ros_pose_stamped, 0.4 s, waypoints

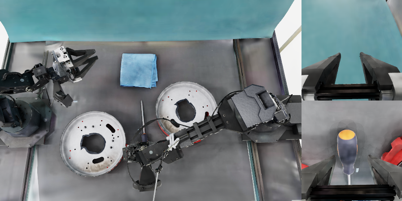R -123 1 36, 23 5 -97, -7 100 4, 54. L 147 157 269, 42 -91 0, 0 0 -100, 33. Camera -263 -14 958, 34 -2 -94, -2 -100 1
right_pose: {position: {x: -0.1228, y: 0.0010, z: 0.0362}, orientation: {x: -0.030, y: 0.993, z: 0.022, w: 0.116}}
right_gripper: {position: 0.0536}
left_pose: {position: {x: 0.1467, y: 0.1570, z: 0.2688}, orientation: {x: -0.151, y: 0.691, z: -0.690, w: 0.155}}
left_gripper: {position: 0.0327}

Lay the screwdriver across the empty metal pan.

right_pose: {position: {x: -0.1203, y: -0.0054, z: 0.0218}, orientation: {x: -0.033, y: 0.992, z: 0.006, w: 0.122}}
right_gripper: {position: 0.0543}
left_pose: {position: {x: 0.1467, y: 0.1570, z: 0.2688}, orientation: {x: -0.151, y: 0.692, z: -0.689, w: 0.154}}
left_gripper: {position: 0.0330}
